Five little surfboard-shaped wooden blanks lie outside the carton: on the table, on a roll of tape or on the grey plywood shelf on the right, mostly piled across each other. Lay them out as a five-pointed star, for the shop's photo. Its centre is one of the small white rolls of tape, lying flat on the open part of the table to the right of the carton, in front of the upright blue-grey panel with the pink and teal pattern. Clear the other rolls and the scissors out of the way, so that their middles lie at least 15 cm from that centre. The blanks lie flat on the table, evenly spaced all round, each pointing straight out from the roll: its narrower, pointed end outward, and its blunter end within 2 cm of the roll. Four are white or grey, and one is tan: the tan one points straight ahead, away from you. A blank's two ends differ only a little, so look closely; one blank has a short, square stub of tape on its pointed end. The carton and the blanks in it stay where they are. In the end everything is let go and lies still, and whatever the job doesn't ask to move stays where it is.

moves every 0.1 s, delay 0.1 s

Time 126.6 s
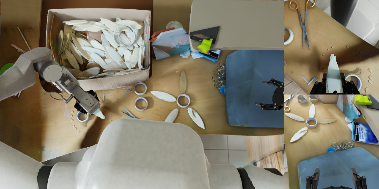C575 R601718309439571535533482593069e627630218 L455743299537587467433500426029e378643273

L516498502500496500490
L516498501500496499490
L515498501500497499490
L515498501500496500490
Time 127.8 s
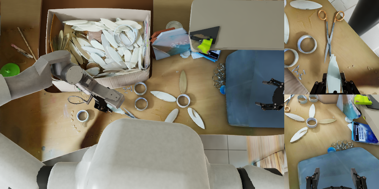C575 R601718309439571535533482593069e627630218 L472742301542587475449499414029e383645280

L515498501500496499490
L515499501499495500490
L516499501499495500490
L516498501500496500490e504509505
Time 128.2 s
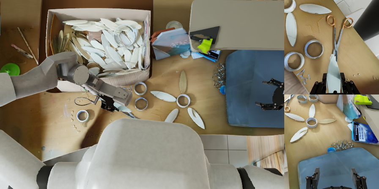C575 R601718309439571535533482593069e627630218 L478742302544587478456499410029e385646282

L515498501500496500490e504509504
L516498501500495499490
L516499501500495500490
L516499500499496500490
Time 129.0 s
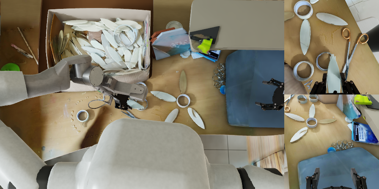C575 R601718309439571535533482593069e627630218 L490742304546587484470498405029e389651288

L516499501499496500490
L516498501499495500490
L515499503500495499490e506512503
L515499502500496499490e506513503
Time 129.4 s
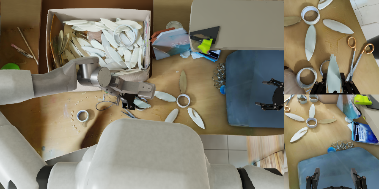C575 R601718309439571535533482593069e627630218 L496742305547587486477497403029e393654290

L515499501499496500490
L516499502499495500490
L516499503500495499490
L515499502500496499490
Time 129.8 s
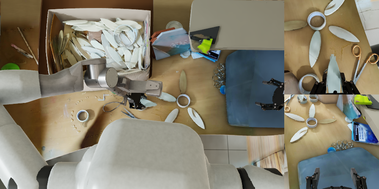C575 R601718309439571535533482593069e627630218 L502742306548587489484497401029e396658292

L514499502499495500490
L515499502499495500490
L516499502500496499490
L516499502500496499490
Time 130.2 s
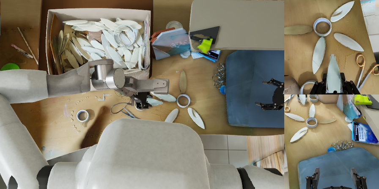C575 R601718309439571535533482593069e627630218 L508742307549587492491496401029e399661294

L514499502499495500490
L515499503499495500490
L516499503499496499490
L516499502499496499490
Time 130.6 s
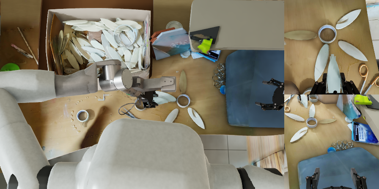C575 R601718309439571535533482593069e627630218 L513742308549587495497495400029e403666296

L515500502500496500490
L515499502500496500490
L515499502499496499490
L515499503499496499490
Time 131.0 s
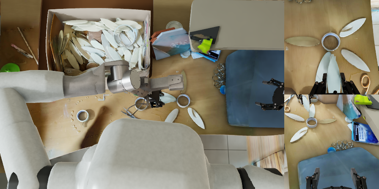C575 R601718309439571535533482593069e627630218 L519743309550587497503495400029e408670297

L515499502499496500490
L515499502499496499490
L515499502499496499490e512501505
L514500503499496500490e513498507
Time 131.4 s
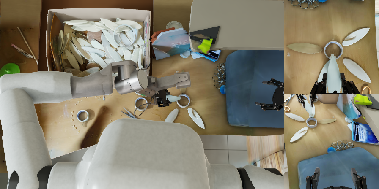C575 R601718309439571535533482593069e627630218 L525743310551586499510493401029e413674298

L514499504501497500490
L514500503500497500490
L515499501499497499490
L515499502499496499490e513498506
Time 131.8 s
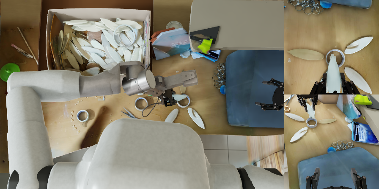C575 R601718309439571535533482593069e627630218 L531743311551586501514493401029e418675300

L515499502499497500490e514495508
L514500505501498501490
L514500504500497500490
L515499502499497499490
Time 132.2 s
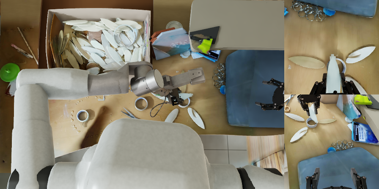C575 R601718309439571535533482593069e627630218 L537743312551586503519493402029e424675302

L514499502500497499490e513494506
L514499502e514491508
L513499504501499501490
L514499504500498500490
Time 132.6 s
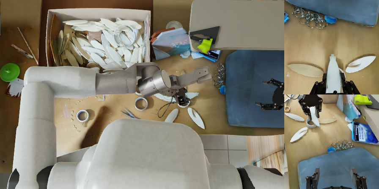C575 R601718309439571535533482593069e627630218 L542743313551586505523492403029e430674303

L515498503499497500490
L515499503e516495504
L516498503500498499490e516492505
L513499505
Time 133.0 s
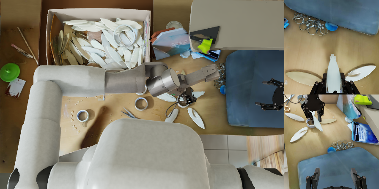C575 R601718309439571535533482593069e627630218 L549743314551586506526491404029e436675304

L513501503500499500490
L514502503
L513503502500499500490
L512503502
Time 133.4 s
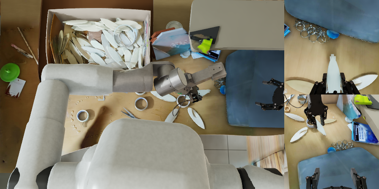C575 R601718309439571535533482593069e627630218 L554743315551586507528492404029e441674305

L511503501500499500490
L510503502
L509502501e511495502
L507502501500499500490e509494502
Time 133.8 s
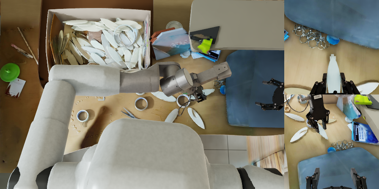C575 R601718309439571535533482593069e627630218 L558744316551586508529491405029e446674304

L504503502
L503505501
L502505501
L502505499
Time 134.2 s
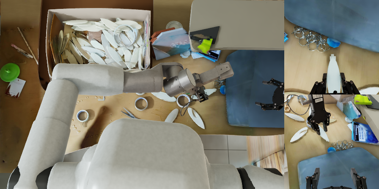C575 R601718309439571535533482593069e627630218 L560746316551586509529492405029e448673305

L502505500
L502504499
L502504500
L502504500
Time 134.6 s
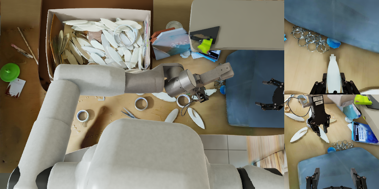C575 R601718309439571535533482593069e627630218 L561748317551586509530492405029e449674304

L502503500
L501503499
L501504499
L500505499
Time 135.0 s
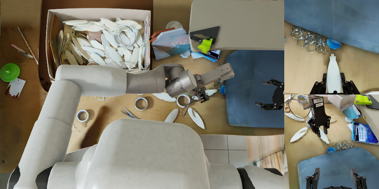C575 R601718309439571535533482593069e627630218 L562749317551586509530492405029e450674304

L500505499
L500505499
L501504500
L501502500
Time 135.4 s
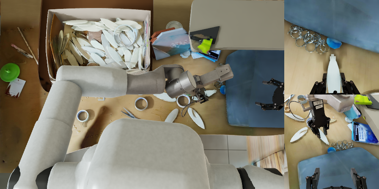C575 R601718309439571535533482593069e627630218 L562751317551586509530492405029e450675304

Le501505498
Le500505498
hold
hold
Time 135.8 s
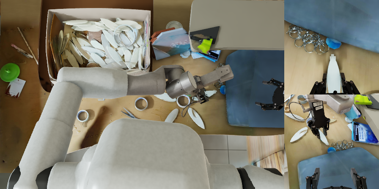C575 R601718309439571535533482593069e627630218 L562751316551586508529492405029e451676303

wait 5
L500500500500500501516
L500500500500500501516
L495487498500500500513
L488476497
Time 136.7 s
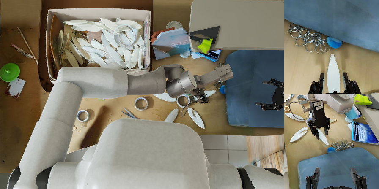C575 R601718309439571535533482593069e627630218 L561751316550586508530492405042e449676303

L479469498
L471468498
L467469500
L467471501
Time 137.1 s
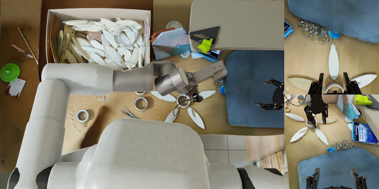C575 R601718309439571535533482593069e627630218 L551740315550586508530491405043e439672305

L466471501
L466471501e464475502
L466471501e464470501
L465472502
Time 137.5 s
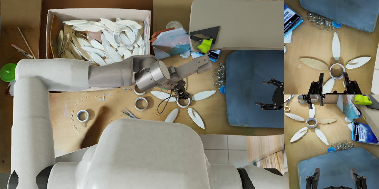C575 R601718309439571535533482593069e627630218 L537728316550586508530491405043e425666305

L465472501
L465471502
L474477502e474472493
L484484501e483472496
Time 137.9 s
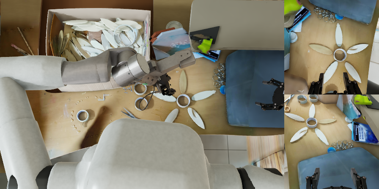C575 R601718309439571535533482593069e627630218 L523718316550586508530491405043e412657303

L491493501
L497498500
hold
hold
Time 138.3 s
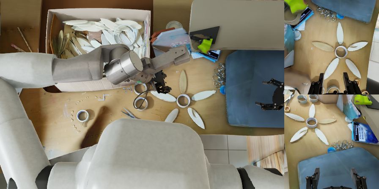C575 R601718309439571535533482593069e627630218 L520715317550586508530492405043e408651302

hold
hold
hold
hold
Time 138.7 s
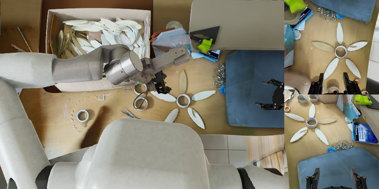C575 R601718309439571535533482593069e627630218 L520715316550586508530492405043e408651302

hold
hold
hold
hold
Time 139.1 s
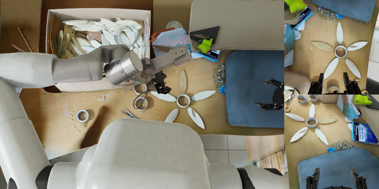C575 R601718309439571535533482593069e627630218 L520715316550586508530492405043e408651302

hold
hold
hold
hold
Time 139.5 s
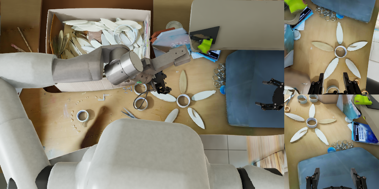C575 R601718309439571535533482593069e627630218 L520715316550586508530492405043e408651302

done
